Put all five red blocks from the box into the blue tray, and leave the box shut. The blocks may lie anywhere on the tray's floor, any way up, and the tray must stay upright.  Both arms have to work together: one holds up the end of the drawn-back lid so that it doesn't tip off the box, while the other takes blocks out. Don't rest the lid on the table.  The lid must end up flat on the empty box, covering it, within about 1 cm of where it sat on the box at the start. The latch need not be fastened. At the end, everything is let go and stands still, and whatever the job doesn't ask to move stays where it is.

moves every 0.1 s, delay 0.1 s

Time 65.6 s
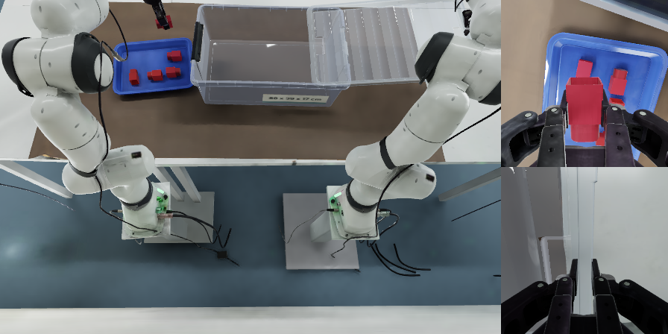C569 R699712460509600499600491498017e622640363 L417724480509600502525500403032e395634360

L449566482500510496490
L458570486500508496490
L475570490500504496490
L488568492500501496490
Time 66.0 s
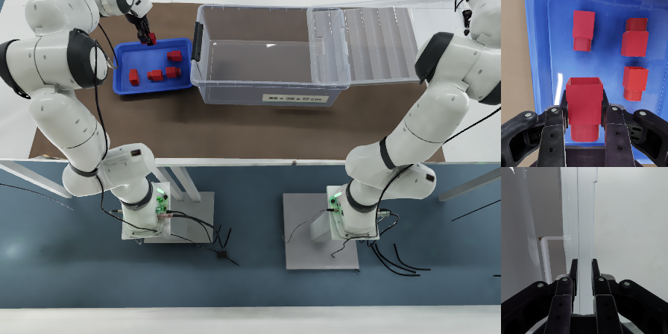C569 R699712460509600499600491498017e622640363 L398742477509600501513500401032e391635363

L500559494500500496490
L505550494501499497490
L505535494
L505523493
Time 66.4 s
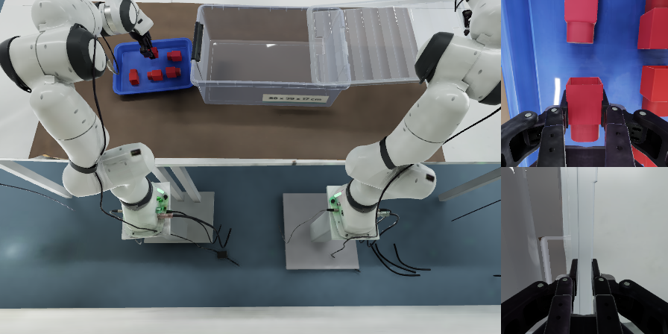C569 R699712460509600499600491498017e622640363 L397760477512599501511499401032e387639369

L504513493
L503508493
L503505493500499500528
L502505493500499500528
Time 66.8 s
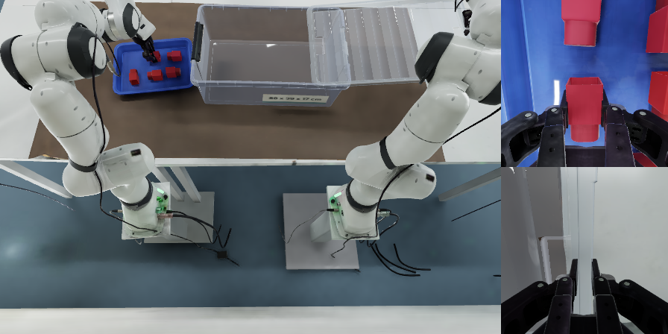C569 R699712460509600499600491498017e622640363 L397765477512599501511499401032e387641372

L502505493500499500528
L501504493500499500521
L501504493500499500509
L501503493
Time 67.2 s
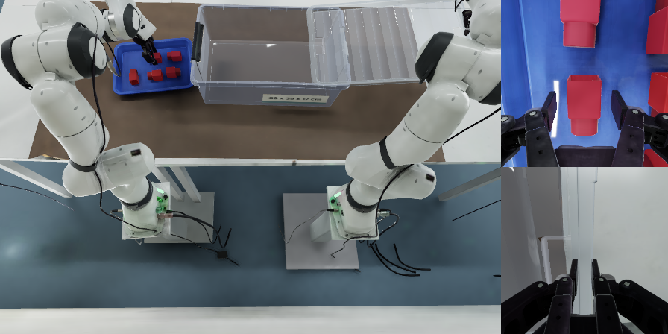C569 R699712460509600499600491498017e622640363 L398765477513599501511499401060e387641372

L500503494
L500501495
L500499496
L500498497
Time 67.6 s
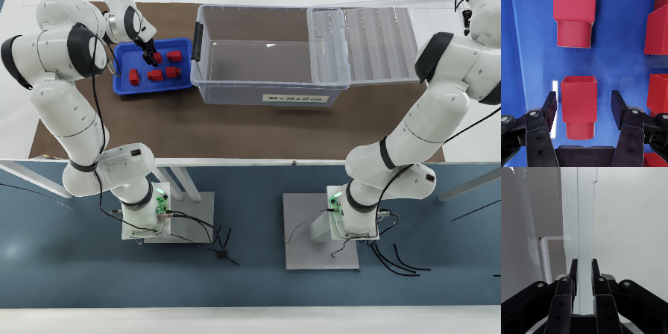C569 R699712460509600499600491498017e622640363 L398767476512599501511499401059e387641372

L500496498
L500496498
L500496498
L501496498
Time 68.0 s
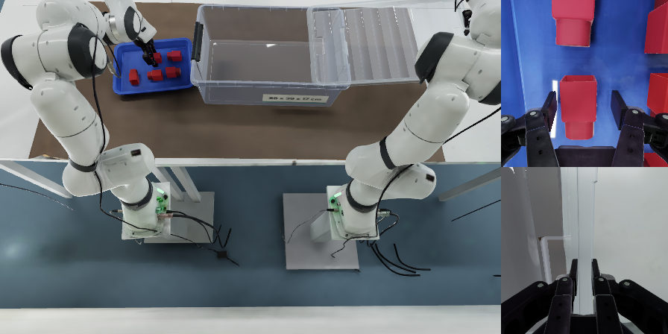C569 R699712460509600499600491498017e622640363 L398767476512599501511499401059e387641372

L501497498
L502499498
hold
hold
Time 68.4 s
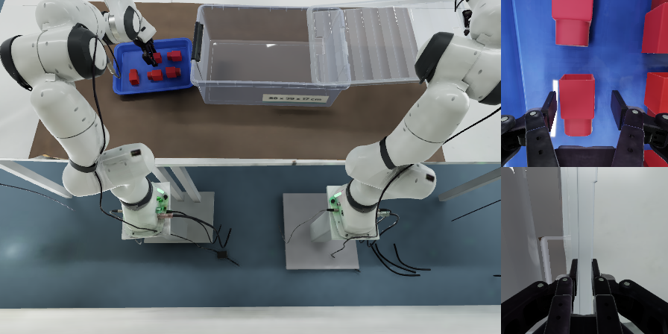C569 R699712460509600499600491498017e622640363 L398766475512599501512500401059e387640371

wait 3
R491500500 L499489501
R481500500 L497478501
R463500500 L490457500
R448499499 L484439499
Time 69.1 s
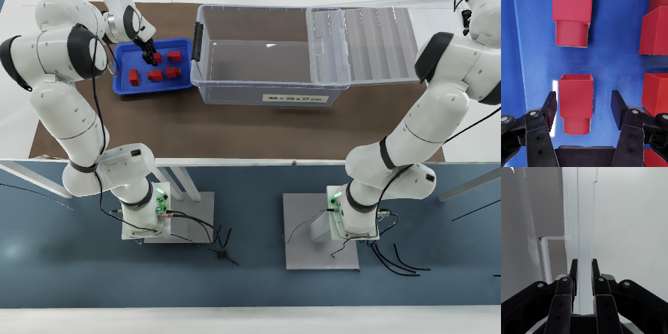C569 R698712460509600499600491499017e621640362 L398764475513599501513500401059e388639369

R431498498 L470426498
R422497496 L458420497
R417497495 L451424496
R417497494500502497490 L449431496
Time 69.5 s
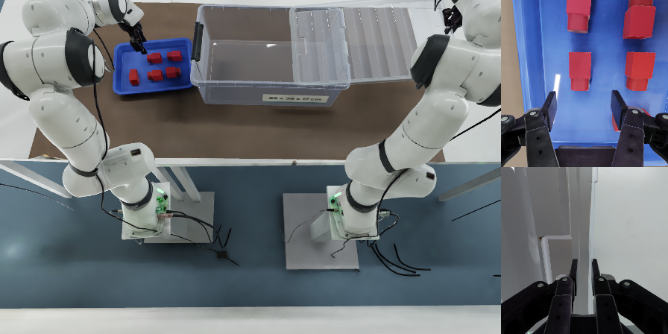C569 R679712462507600499600493500017e616636358 L390743474512599501514500401059e389635361

R420499493500502497490 L458448497
R422500493501502498490 L467461499
R424502494 L480479502
R425503495 L489491503
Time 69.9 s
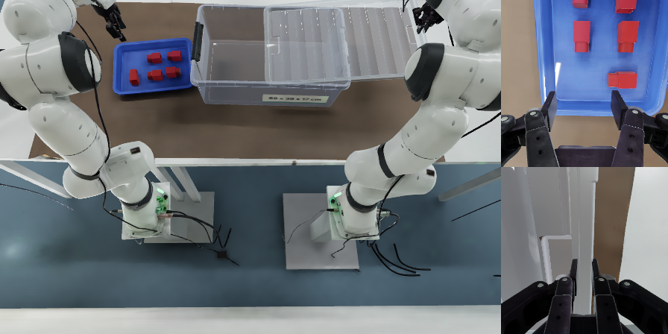C569 R653713463507600498600493500017e609632350 L378726473511599502514500401059e389632355

R425504496 L495499503
R425505497501502499490 L496501503
R428506498 L496501503
R431506498 L496501504
